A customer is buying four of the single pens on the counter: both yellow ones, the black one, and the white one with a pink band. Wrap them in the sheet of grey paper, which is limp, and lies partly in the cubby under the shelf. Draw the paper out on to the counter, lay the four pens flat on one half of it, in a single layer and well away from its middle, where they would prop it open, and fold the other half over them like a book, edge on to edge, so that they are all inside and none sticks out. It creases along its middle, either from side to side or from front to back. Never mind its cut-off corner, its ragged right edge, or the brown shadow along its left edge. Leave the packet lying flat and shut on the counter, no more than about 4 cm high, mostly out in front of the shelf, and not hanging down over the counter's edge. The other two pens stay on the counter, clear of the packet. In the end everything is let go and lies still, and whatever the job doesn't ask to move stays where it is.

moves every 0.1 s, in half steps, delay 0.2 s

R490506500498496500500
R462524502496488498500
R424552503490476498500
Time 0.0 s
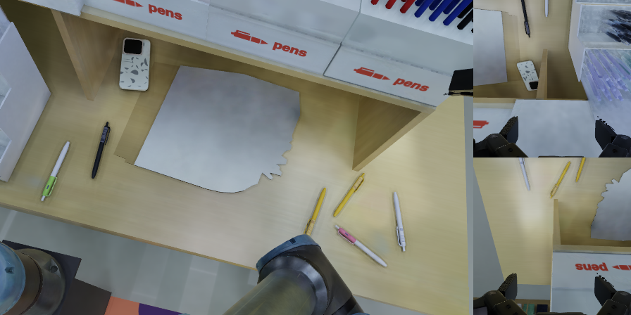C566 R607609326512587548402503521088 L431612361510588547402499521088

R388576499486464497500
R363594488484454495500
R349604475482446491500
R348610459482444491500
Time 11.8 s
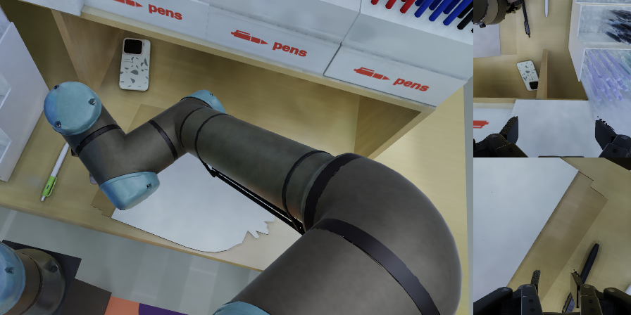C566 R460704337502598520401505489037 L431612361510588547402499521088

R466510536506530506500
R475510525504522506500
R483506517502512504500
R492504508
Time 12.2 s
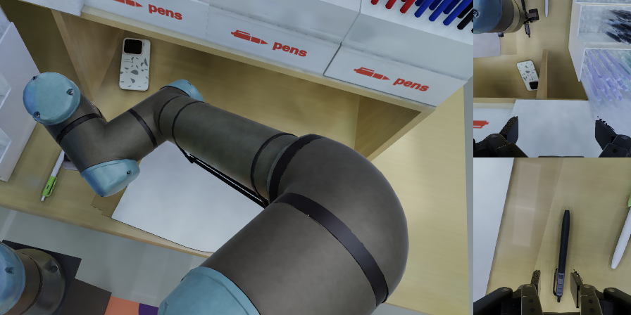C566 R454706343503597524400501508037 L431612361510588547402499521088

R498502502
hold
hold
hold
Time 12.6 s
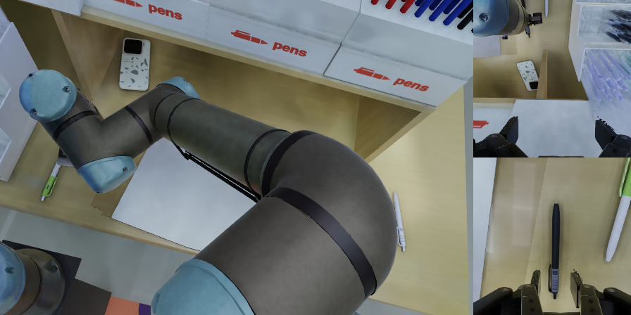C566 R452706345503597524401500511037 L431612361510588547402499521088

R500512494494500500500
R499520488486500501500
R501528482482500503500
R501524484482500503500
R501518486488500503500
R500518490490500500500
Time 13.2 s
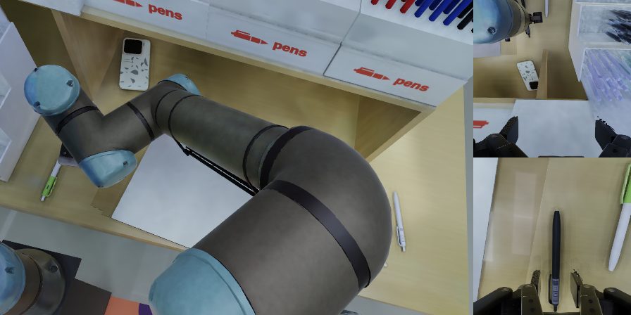C566 R452709342502599517401500511037 L431612361510588547402499521088

R500518492492500500500
R500516494494500500500
R500510498
R500506500
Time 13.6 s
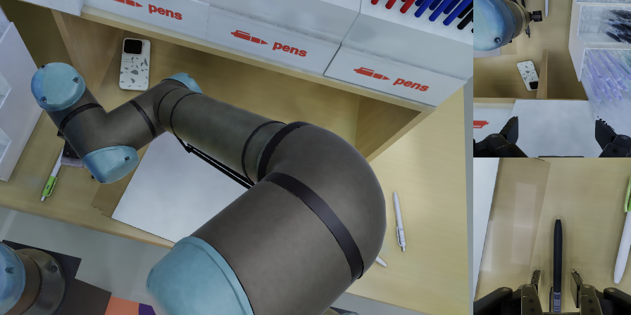C566 R453713340501599510401500512037 L431612361510588547402499521088

R500506498498500500463
R500504498498500500463
R500502498500500500465
R500500500500500500482
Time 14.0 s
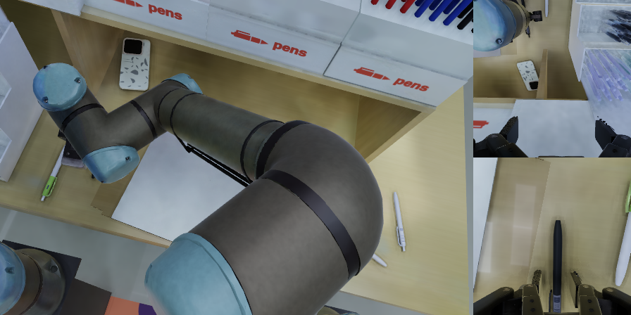C566 R452714340501600510401500512018 L431612361510588547402499521088

R502500500500500500492
R502500498500500498492
R500500500500500500492
hold
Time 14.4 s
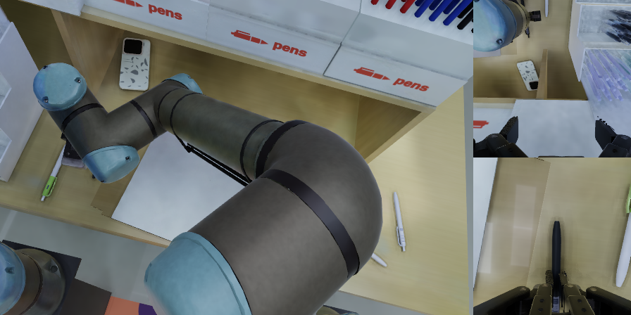C566 R452714340501600510401500511009 L431612361510588547402499521088

hold
hold
hold
R500468500
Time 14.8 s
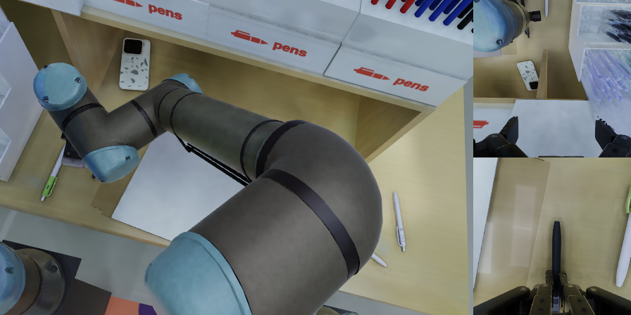C566 R452714340501600510401500512009 L431612361510588547402499521088

R500438500
R500442502
R498472502
hold
hold
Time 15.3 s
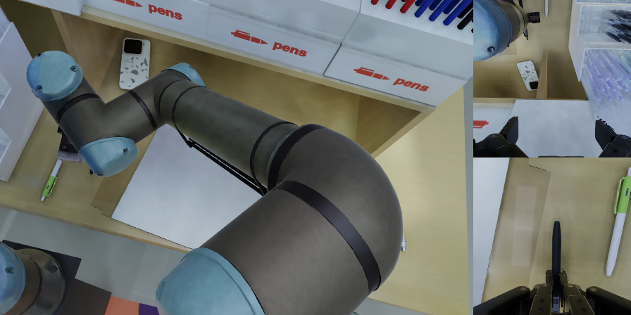C566 R453707340501600509401500512009 L431612361510588547402499521088

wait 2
R520494505
R577488515
R653482519500504500492
R719480512500508500492
R754482489500510500492
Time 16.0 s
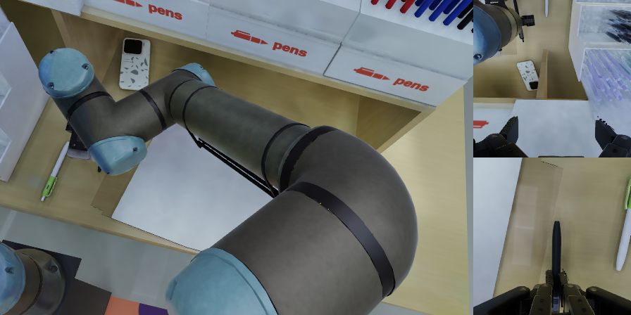C566 R465705343501600510401500512009 L431612361510588547402499521088

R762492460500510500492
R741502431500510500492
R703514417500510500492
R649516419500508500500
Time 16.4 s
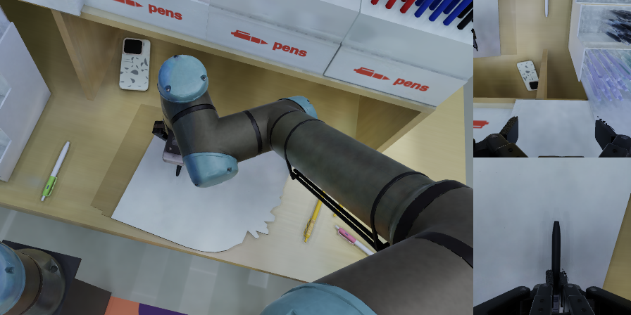C566 R511703337502600509402500518001 L431612361510588547402499521088

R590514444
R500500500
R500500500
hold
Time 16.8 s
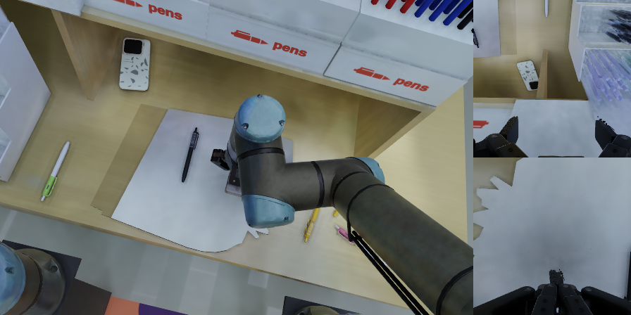C566 R530705327502600509402500522001 L431612361510588547402499521088

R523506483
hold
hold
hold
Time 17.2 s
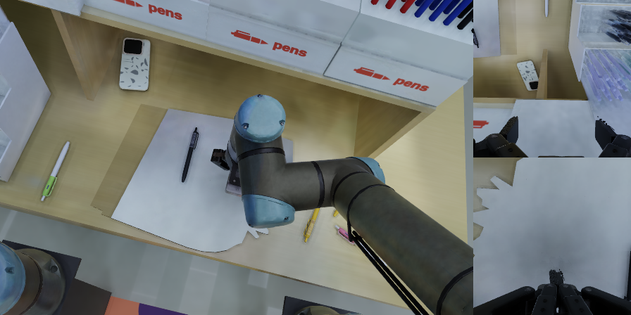C566 R530705327502600509402500522001 L431612361510588547402499521088

hold
R473498525502500500500
R409496578506496498500
R343502619510494498500
R342508603508494498500
R410510550
R476504511
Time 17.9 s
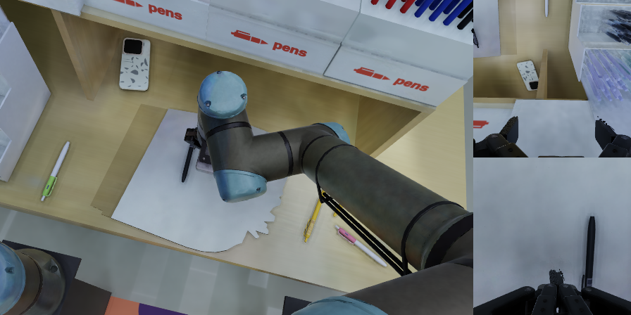C566 R508705343503599514402500519001 L431612361510588547402499521088

hold
hold
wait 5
R500508492494500502536
R497518484488500503536
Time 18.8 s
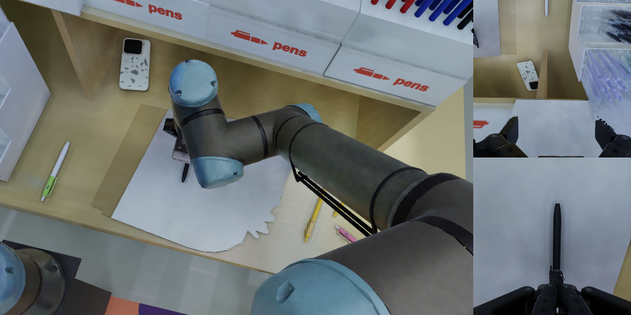C566 R505706345503599514402500519001 L431612361510588547402499521088

R495526478484500503534
R495526482484500503521
R495520486488500503508
R498518490490500502500
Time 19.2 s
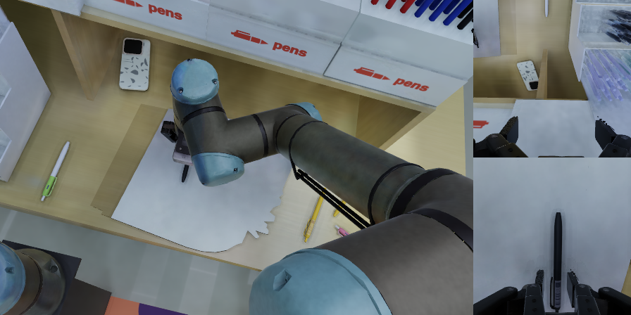C566 R504709341502600506402500519037 L431612361510588547402499521088

R496518492492500502500
R498516494494500502500
R498510498
R500508500
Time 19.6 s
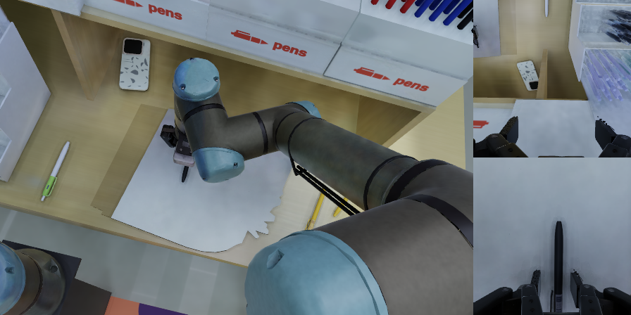C566 R504712340500600500402500519037 L431612361510588547402499521088

R498506500498500500463
R500504500498500500463
R498502500500500500466
R500502500500500500483
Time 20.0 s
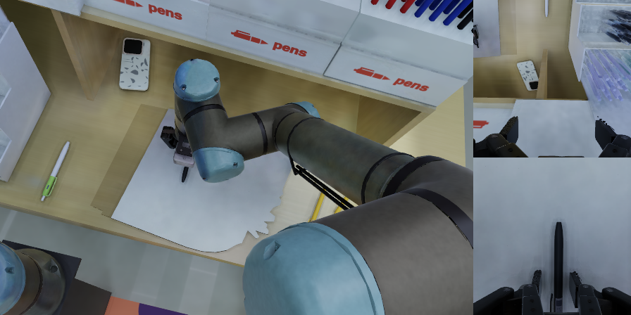C566 R504713339500600500402500519018 L431612361510588547402499521088

R498502500500500500491
R500502500498500500491
R500500500500500500491
hold
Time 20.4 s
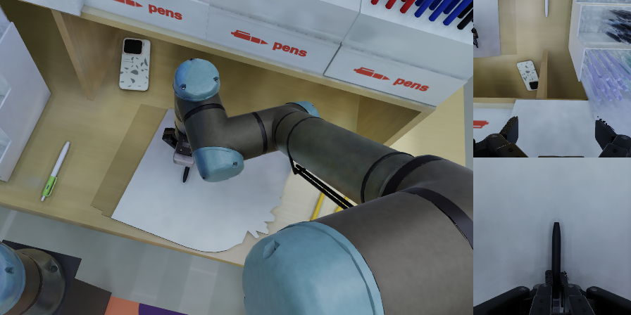C566 R504713339500600500402500519010 L431612361510588547402499521088

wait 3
R500468500
R500438500
R498442502
R498474504
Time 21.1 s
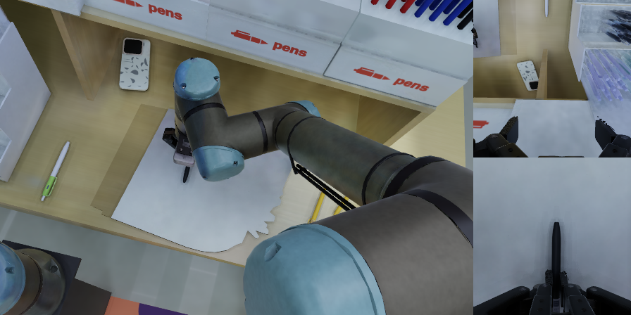C566 R504709339500600499402500519010 L431612361510588547402499521088

hold
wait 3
R538496488
R616494453500504500491
R680496414500506500491
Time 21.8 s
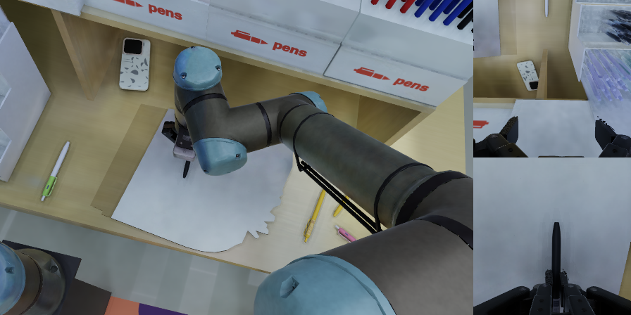C566 R505706339500600500402500519010 L431612361510588547402499521088

R658502411500506500491
R580504448
R519502485
hold
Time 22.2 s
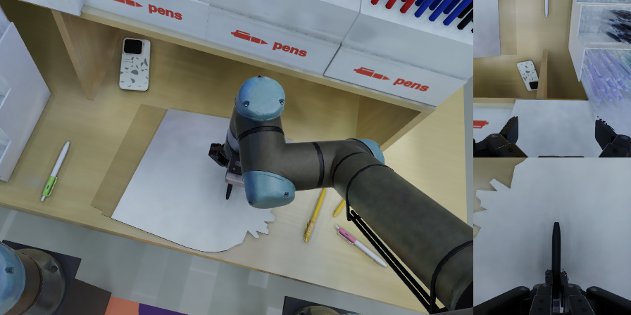C566 R531706326500600500402500522010 L431612361510588547402499521088

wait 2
R500510496
R500522490500502500491
R499526488
R500526492
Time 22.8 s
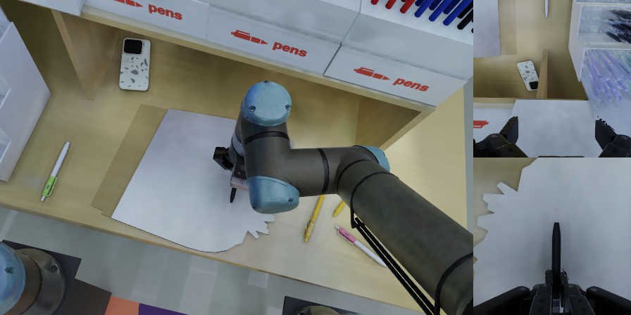C566 R531707325500600500402500522010 L431612361510588547402499521088

R500524496
R500524496
R500518498
R500514498
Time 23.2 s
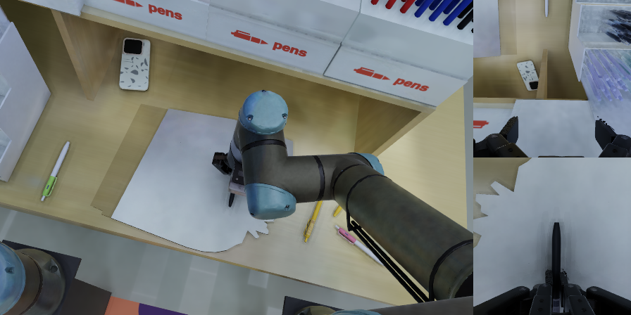C566 R531711325500600500403500523010 L431612361510588547402499521088

R500508498500500500514
R502504496500500500509
R500502498500500500509
R500500498
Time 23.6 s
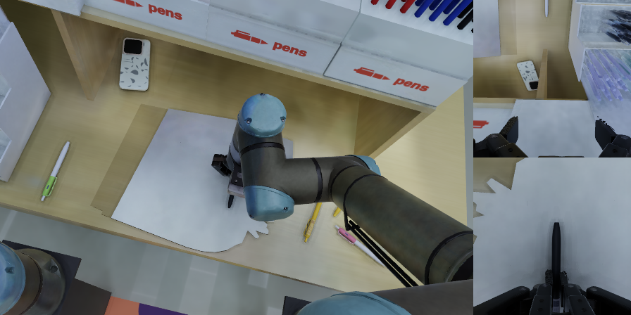C566 R531713325500600500403500523020 L431612361510588547402499521088

R500484500
R502468500
R500454500500500500519
R500454500500500500519
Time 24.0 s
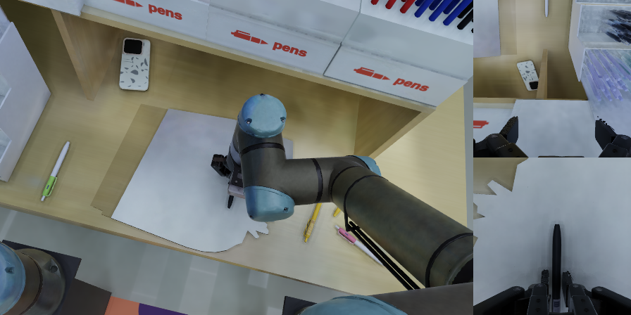C566 R531711324500600500403500523018 L431612361510588547402499521088

R500470500500500500517
R500486502
hold
hold
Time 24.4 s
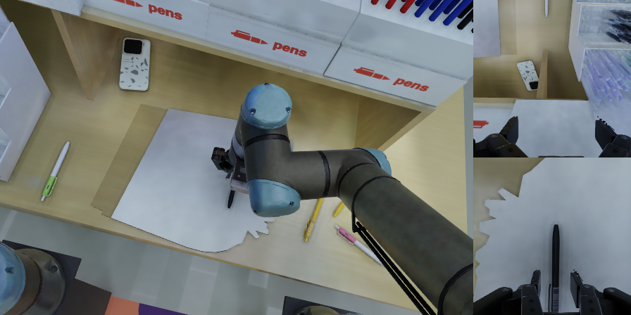C566 R531705324500600500403500523037 L431612361510588547402499521088

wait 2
R510500500502502500500
R538498500502504500500
R574496499506508502500
R608494493508512502500
R629496484510514500500
R639500474510516498500
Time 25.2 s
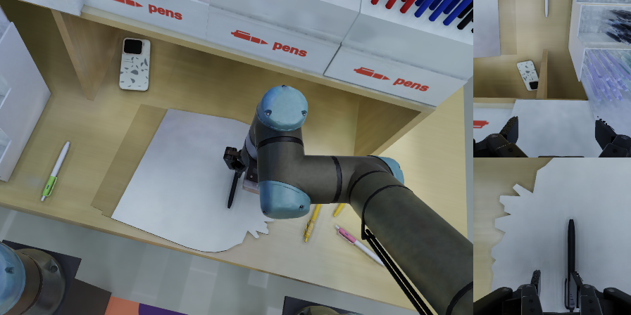C566 R540704324500600502403499526037 L431612361510588547402499521088

R638504462512516497500
R628508452512516495500
R612510449510514494500
R592510452508512494500
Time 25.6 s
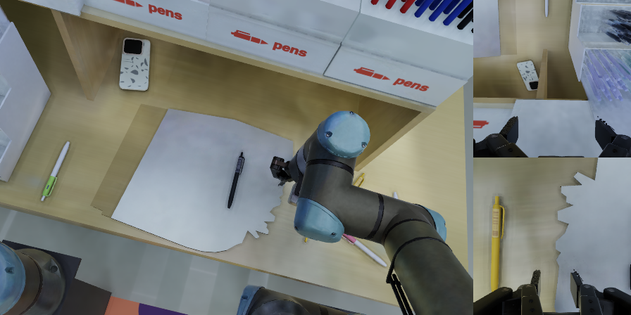C566 R567704318502600510407498537037 L431612361510588547402499521088

R568510461506510496500
R541508474504506498500
R515504487
R502502496
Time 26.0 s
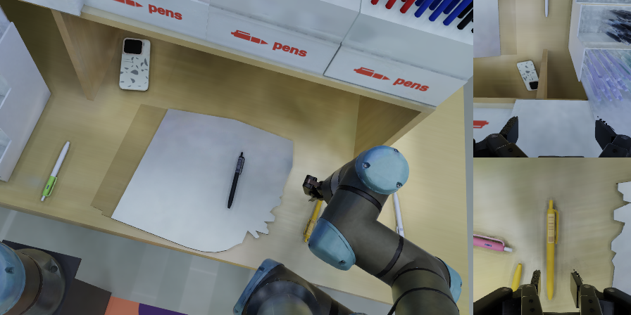C566 R581706311506599513410500543037 L431612361510588547402499521088

hold
hold
hold
hold
